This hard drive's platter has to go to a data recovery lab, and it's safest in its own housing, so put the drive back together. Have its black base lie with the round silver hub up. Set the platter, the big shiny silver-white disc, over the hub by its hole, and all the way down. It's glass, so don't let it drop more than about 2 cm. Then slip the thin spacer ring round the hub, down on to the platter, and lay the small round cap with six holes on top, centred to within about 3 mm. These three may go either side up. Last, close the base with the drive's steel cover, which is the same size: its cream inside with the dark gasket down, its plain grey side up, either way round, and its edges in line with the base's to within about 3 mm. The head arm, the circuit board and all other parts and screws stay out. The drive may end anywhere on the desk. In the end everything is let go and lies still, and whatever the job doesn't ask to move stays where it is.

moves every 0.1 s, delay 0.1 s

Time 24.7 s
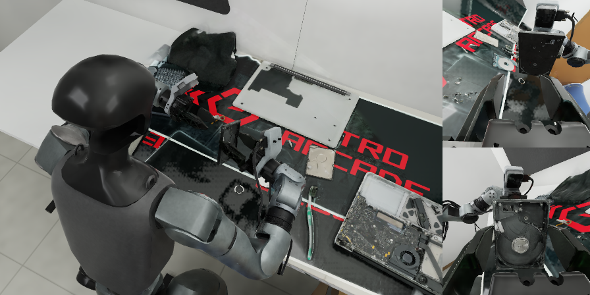C556 R502685383426503568561547564070e518678311 L492688396584521450465451420040e423675386

R499508499494496484490 L492511514511500513495
R499508499494497485490 L492510514511500512500
R499508499494497485490 L493510514510500512500
R499509499494496485490 L492511515511500512500
R500508499495496485490 L492510515510500511500
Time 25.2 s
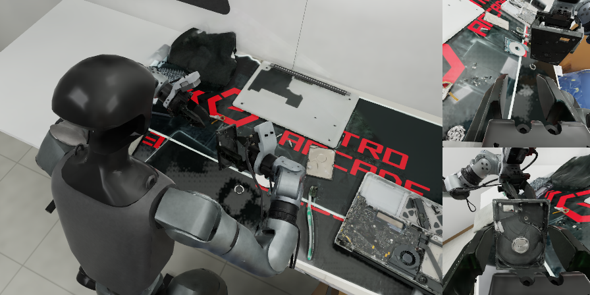C556 R501689382425525561566540564070e522675311 L490692400578542453471458414036e423671389

R500509500494497485490 L492510515511500512500
R500510500494497484490 L492510516511500512500
R500509501494497485490 L492509516511499512500
R500510501494497485490 L491510516511499512500
R500511501494497484490 L491510517511499512500
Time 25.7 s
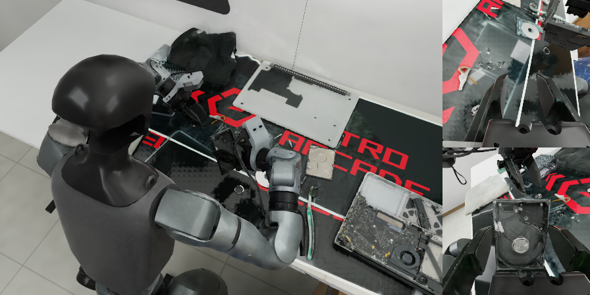C556 R499693382428545553569531566070e525671314 L487697405569560459476466409036e425667391

R500511501495497485490 L492509517511499511500
R500512502494497485490 L491509518511499512500
R500512502494497484490 L491510518512499513500
R501512502494498485490 L492509517512499512500
R500513502494498484490 L492510516512499511500
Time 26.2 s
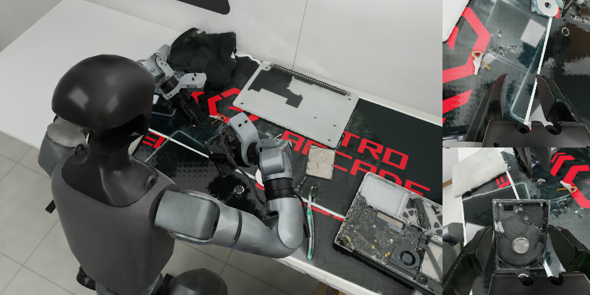C556 R497698382436564543569523568070e527668319 L484701410556577469480476405036e427664393

R500514504494498483490 L493510515512499512500
R500513504495498485490 L494509515512499511500
R500514504494498485490 L494510515512499511500
R500514504494498484490 L492510517512499512500
R499513505495498484490 L493509516512499511500
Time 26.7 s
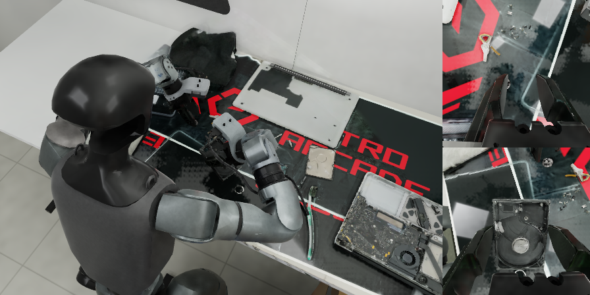C556 R495703383449580533569514571070e526666326 L482707413542588480481487403036e429663393

R500514504495498485490 L493508516511499511500
R501512505496498486490 L493508516511499510500
R502511505496498486490 L494507516511499510500
R504509505497500488490 L494505514509499508500
R504508505497500489490 L496501511506499505500
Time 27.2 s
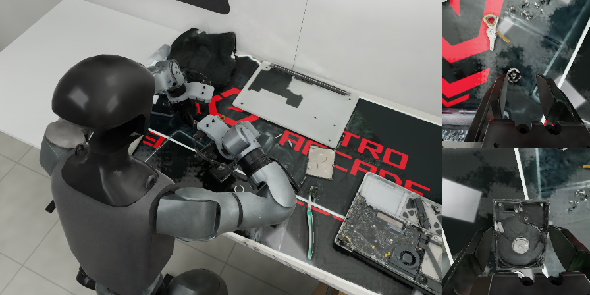C556 R493709382464591523566507574070e524664335 L480712417528596492482497402036e433662393

R503507506498500490490 L498497509504499502500
R503506507498499490490 L499496507503498500500
R503505507498500490490 L500495507503499500500
R504504507499500491490 L500495506503499500500
R504503506500501493490 L499496506
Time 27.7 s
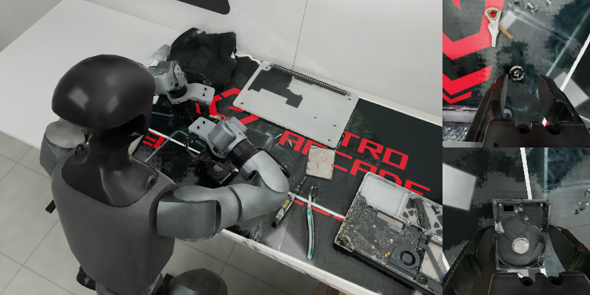C556 R492712383475595517564504576070e521664340 L479711418527596494482499402036e433662393

R506503506501501495490 L499498503
R505502506502501497490 L500498502
R505501507502501498490 L500499502
R503500508503501499490
R504502507502502499490
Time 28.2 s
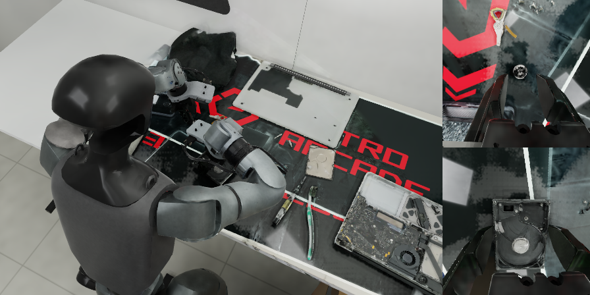C556 R492714383477596515564503576070e520664342 L479711419527596495483500401036e434661393

R504502507503501499490
R504502506503501498490
R504502506503501498490
R504500506502502498490
R504500506
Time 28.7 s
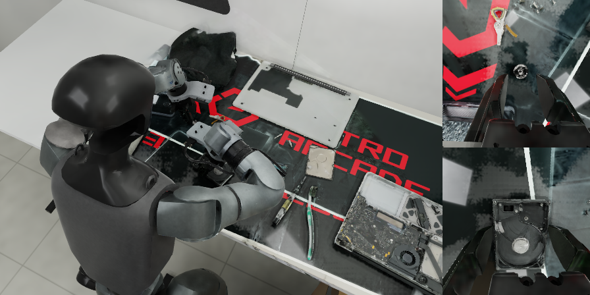C556 R492716383477596516564502576070e520665341 L479711419527596495483500402036e434661393

R504501506
R504502506
R504503505
R504503504
R504503503
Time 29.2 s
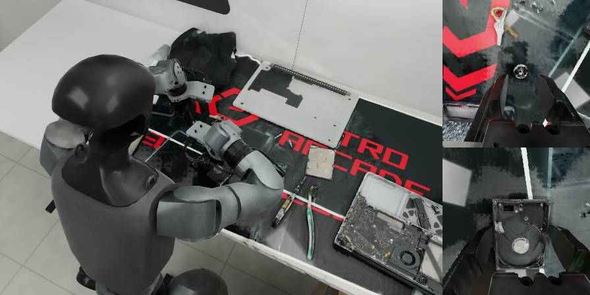C556 R492716384477596517565502576070e519665342 L479711419527596495483500402036e434661393

R505503502
R504503502
R504502501
R504503501
R504503501
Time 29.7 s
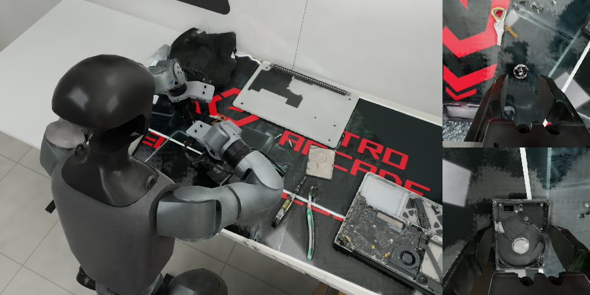C556 R492716384477596518564501576070e519665342 L479711419527596495483500402036e434661393

R504502501
R504502501
R504503501
R505503501
R505502501
R504502501
R504502501500501499514
R504502501500501499512
R504502501500501499509
R505502501
R505502501
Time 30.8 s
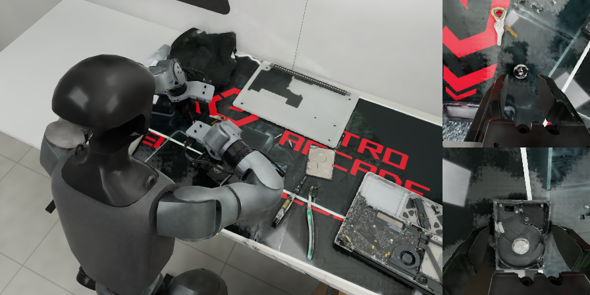C556 R492717384477596518564501577080e519665342 L479711419527596495483500402036e434661393

R505502501
R504497500
R503492500
R507488498500503499495
R508484499501503500495
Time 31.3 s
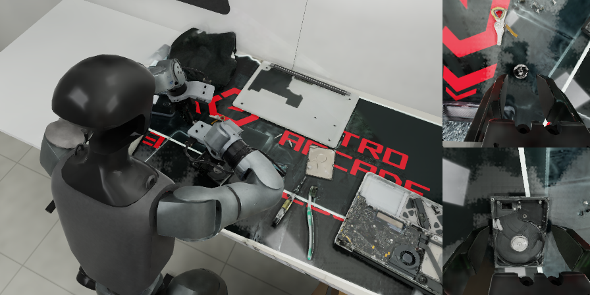C556 R494716383480596517566501575079e520665341 L479711419527596495483500402036e434661393

R509481502502502501500
R509480502502502501500
R509480503502502501500
R508481503503502501500
R510484502503502501500
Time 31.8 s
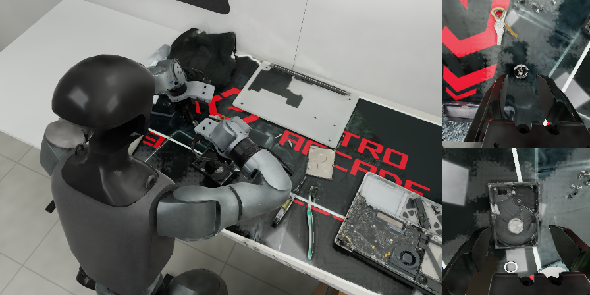C556 R498711382480596517568501573076e523662339 L479711419527596495483500402036e434661393

R513487501503503501500
R514489501502503501500
R514490501502503501500
R514490501502503501500
R515491501502503501500
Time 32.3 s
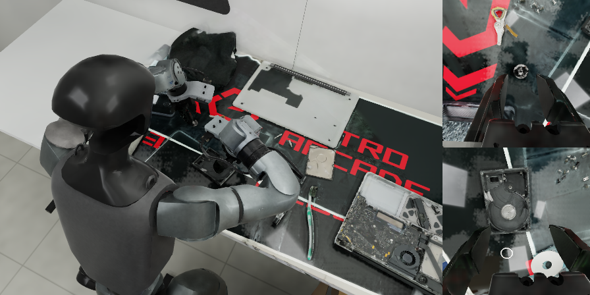C556 R505708380481596518572501570076e526659336 L479711419527596495483500402036e434661393

R515491500503503501500
R511492502503503500500
R511493502503502500500e505491494
R512494502502502501500e505490494
R516495500502503501500
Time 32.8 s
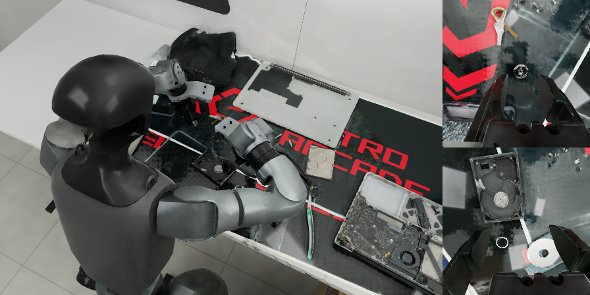C556 R511707378481596519575502567076e529657332 L479711419527596495483500402036e434661393

R515496501502503501500
R516496500502503500500
R516495501503503500500
R516495501503503500500
R514494502503503500500
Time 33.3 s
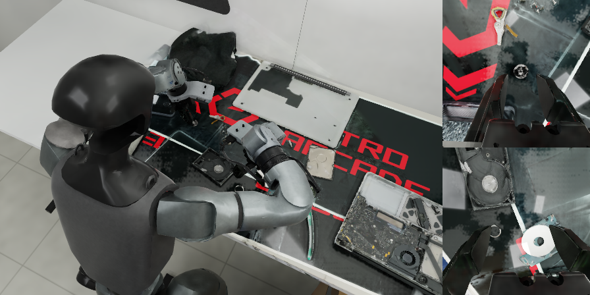C556 R517708376482596519577502563076e530655328 L479711419527596495483500402036e434661393

R513496503503503500500
R512498503502503500500
R511499503502502500500
R511498503503502500500
R511499502503502499500
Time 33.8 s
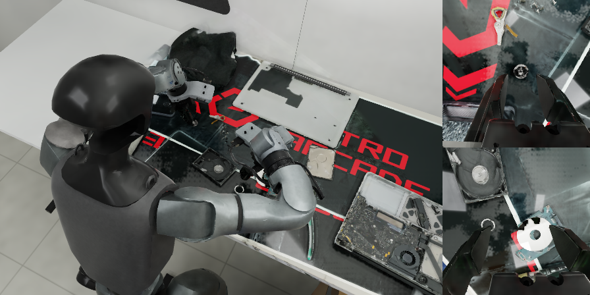C556 R521709375481596520579503561076e531655326 L479711419527596495483500402036e434661393

R511498503503502499500
R510497505503502499500
R510497505503502499500
R510497505503502499500
R509496505503502499500
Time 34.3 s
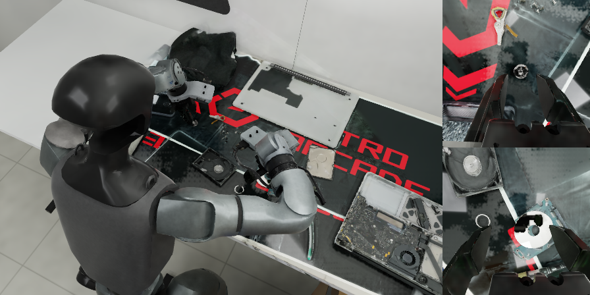C556 R523711374481596520580504559076e531655324 L479711419527596495483500402036e434661393

R509496505503502499500
R508496504503502499500
R509496504503501499500
R509496504503501499500
R509496505502501498500
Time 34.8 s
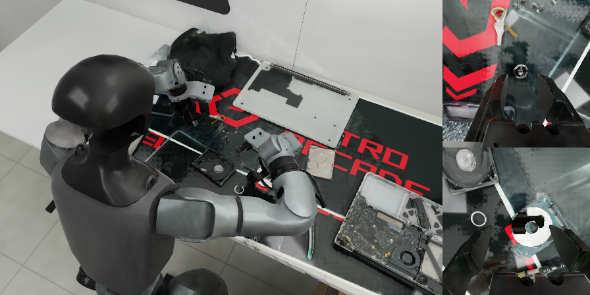C556 R525712373481596521581503558076e531655324 L479711419527596495483500402036e434661393

R508496504502502499500
R508497504502502499500
R507497504
R508497503
R507496503
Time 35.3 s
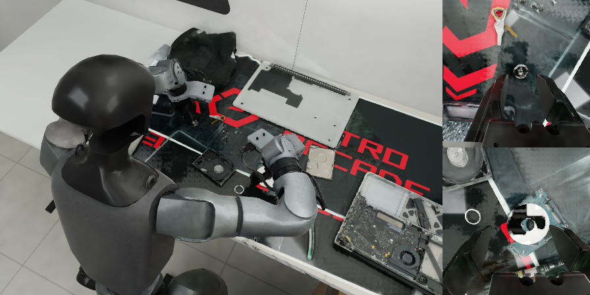C556 R527713373482596521582503557076e531655323 L479711419527596495483500402036e434661393

R506496504
R505495505
R504495504
R503495504
R503495504
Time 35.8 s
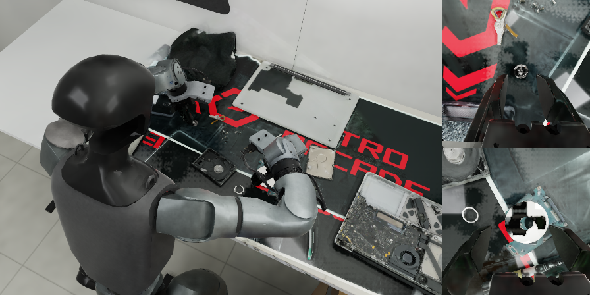C556 R528713373482596521582503557076e531655323 L479711419527596495483500402036e434661393

R503495504
R502496504
R501497503
R501498502
hold
hold
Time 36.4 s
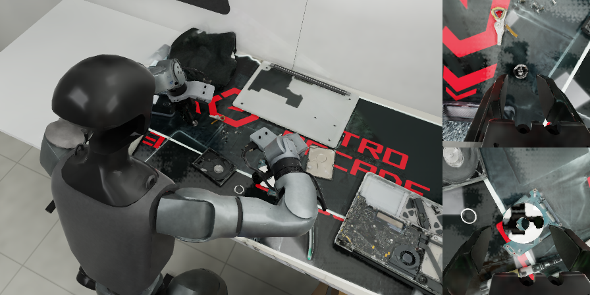C556 R528712374483596523582502557076e531655323 L479711419527596495483500402036e434661393

hold
R501502500
R501504501
R501506501
R500507501
R500508500
R500508499499501499500
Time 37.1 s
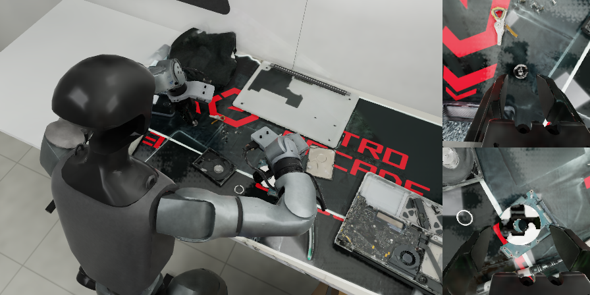C556 R529713375482596524583501556076e531656324 L479711419527596495483500402036e434661393

R501508498
R501508498
R500508498
R499508498
R499508498
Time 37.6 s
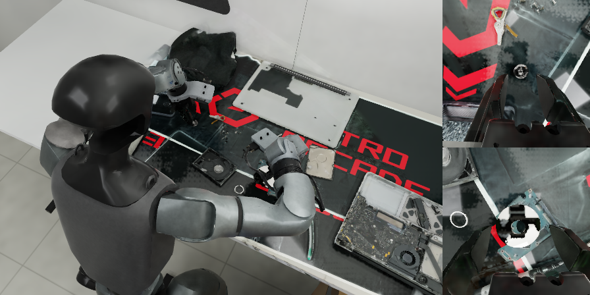C556 R529715376484596524583500556076e531657324 L479711419527596495483500402036e434661393

R499508497
R498507496
R498507495498499501500
R498506496
R498505497498499501495
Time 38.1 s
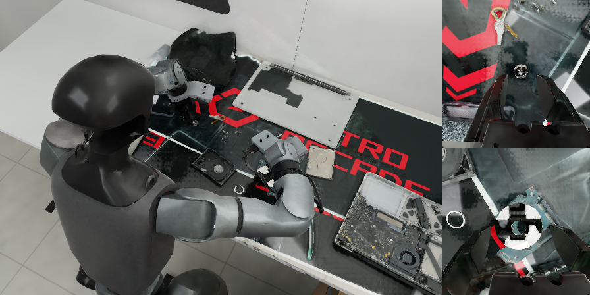C556 R529716375483596524583500556076e531658324 L479711419527596495483500402036e434661393

R498504496498500500495
R497504496498500500495
R497504496
R497504496
R498504497
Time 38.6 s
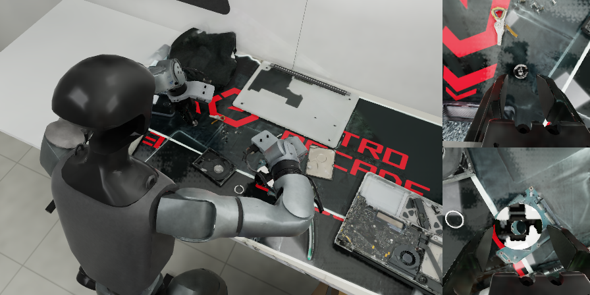C556 R530716375484596524583500556070e531658324 L479711419527596495483500402036e434661393

R498504497
R498503497
R498503497499500501495
R498503497499500501495
R498503498499500501495
R499503498499500501495
R500503498499501501495
R499503497499501500495
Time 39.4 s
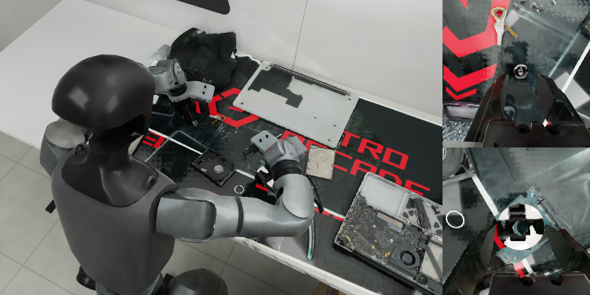C556 R529716375484596524582500557064e531658324 L479711419527596495483500402036e434661393

R499503497499501500495
R499503498499500500495
R500503497499500501495
R500503497499500501509
R499503497
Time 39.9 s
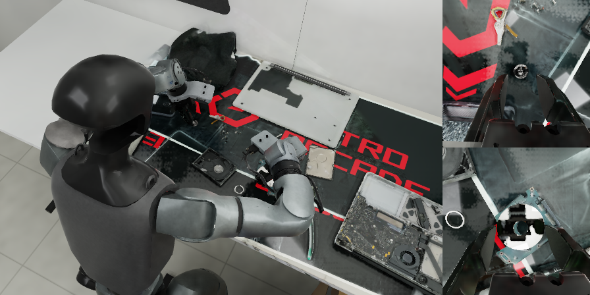C556 R529716375484596524582500557063e531658324 L479711419527596495483500402036e434661393

R499503497
R499503497
R499503497
R500503497
R500503497
R500503497
R499503497
R499503497
R500503497
R500503497
R500503497
R496499498
R491494500
R488491501
R487488504501501500500
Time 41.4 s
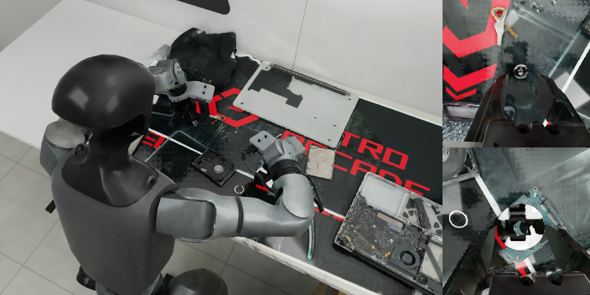C556 R527716374483596521583502556064e530658325 L479711419527596495483500402036e434661393

R487488507
R486490509503500499500
R485492509
R485493509
R485493509
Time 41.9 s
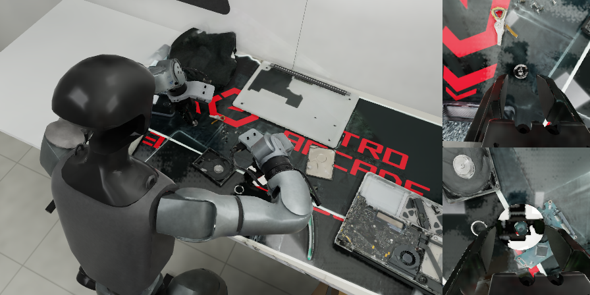C556 R520714375483596521583502556064e530658326 L479711419527596495483500402036e434661393

R485493509
R489494508
R489494508
R487493509503501499500
R484493509503500500500
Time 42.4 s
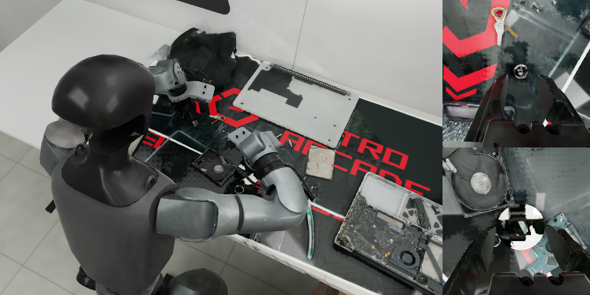C556 R514714376484596521583502556064e528661329 L479711419527596495483500402036e434661393

R485493508
R487493508
R487494508
R489494508
R494494507
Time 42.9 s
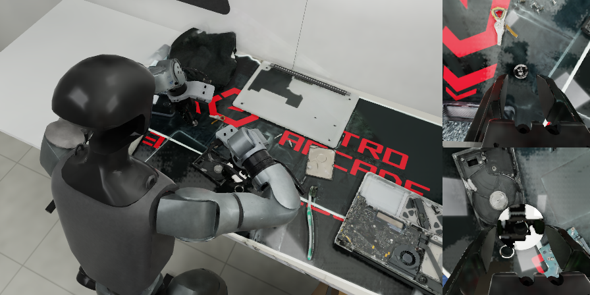C556 R507714378483596521583502556064e526664332 L479711419527596495483500402036e434661393

R494494507
R493494507
R491494507
R493494507
R493494507
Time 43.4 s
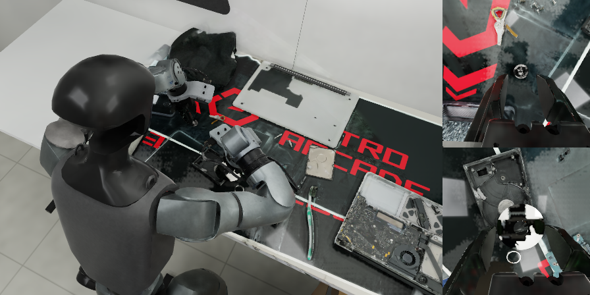C556 R504714378483596521583502556064e524665334 L479711419527596495483500402036e434661393

R494494507
R494494506e500495506
R495494506e500495506
R494495505
R495497505
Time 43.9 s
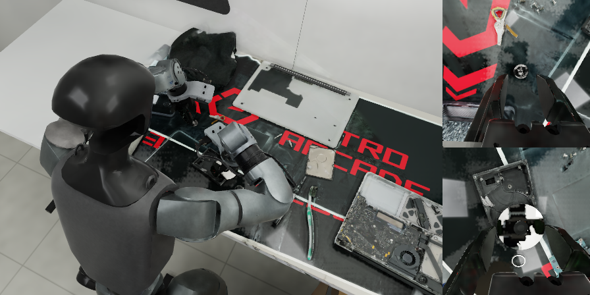C556 R501713379484596521583502556064e523665336 L479711419527596495483500402036e434661393

R496496505
R496495506
R496495506
R495495506
R495495506
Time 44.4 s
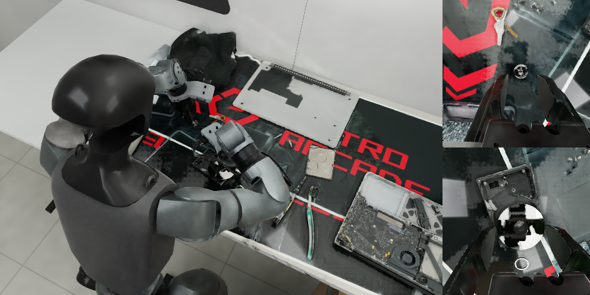C556 R499714379484596521583501556064e522666337 L479711419527596495483500402036e434661393

R495495505
R495495505
R495495505
R496495505
R498496505
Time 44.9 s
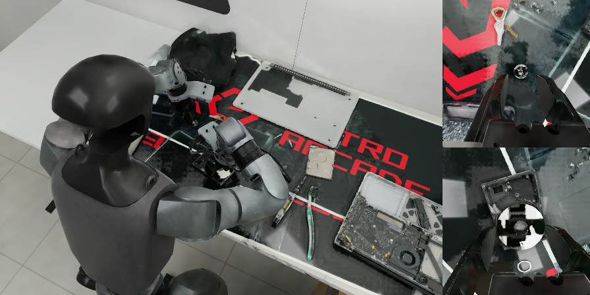C556 R497713379484596521583501556064e522665339 L479711419527596495483500402036e434661393

R499496505
R499496505
R499496504
R499497503
R499497503
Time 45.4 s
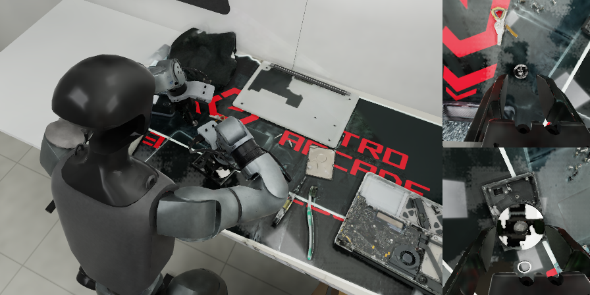C556 R497713380484596522583501556064e522665339 L479711419527596495483500402036e434661393

R500498502
hold
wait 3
R500502500
R499503500
R499505499
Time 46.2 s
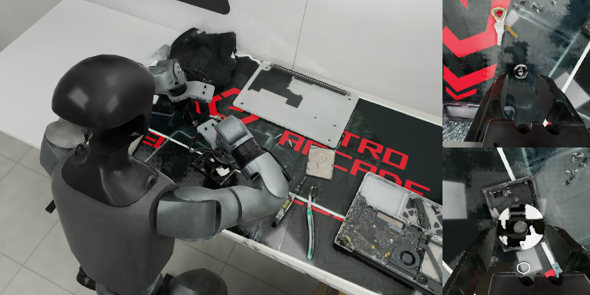C556 R497712381484596524582500557064e522664339 L479711419527596495483500402036e434661393

R499506498
R499507498e503495499
R500505498e503494500
R498505496
R498503498
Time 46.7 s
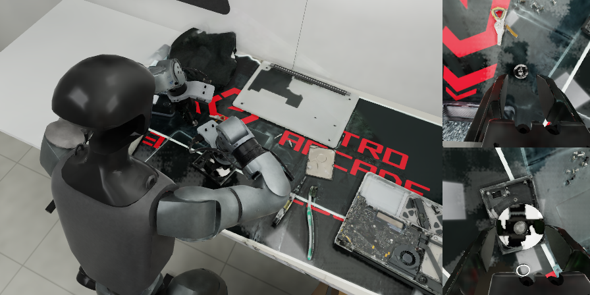C556 R497714381484596524583500556064e522664339 L479711419527596495483500402036e434661393

R500502498
R500503498
R500502498
R500502499
hold
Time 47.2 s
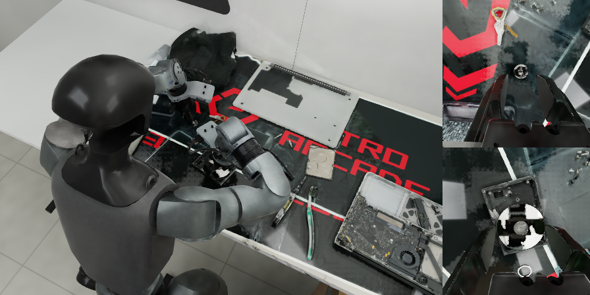C556 R497714381484596524582500557064e522664339 L479711419527596495483500402036e434661393

hold
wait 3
R500501499
hold
hold
hold
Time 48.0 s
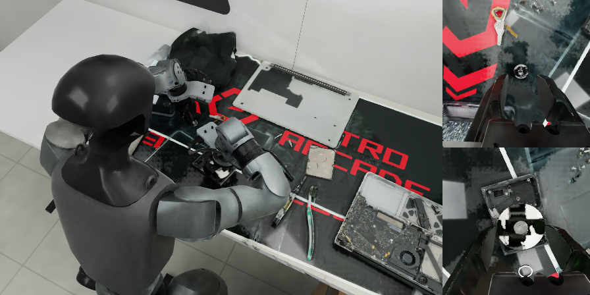C556 R497715380484596523583500556064e522664339 L479711419527596495483500402036e434661393

hold
R500500500500500500514
R500500500500501500509
hold
hold
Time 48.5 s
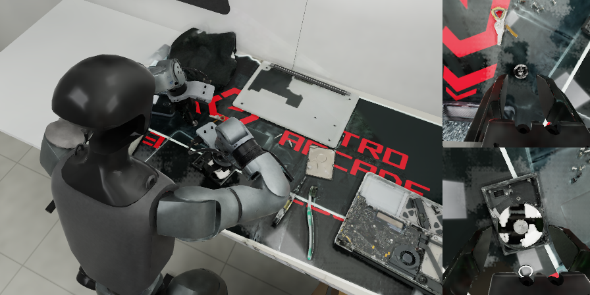C556 R497715380484596523583500556073e522664339 L479711419527596495483500402036e434661393

hold
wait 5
R503496497500500500495
R506492494500500500495
R508488491500499500495
R505490492500499500495
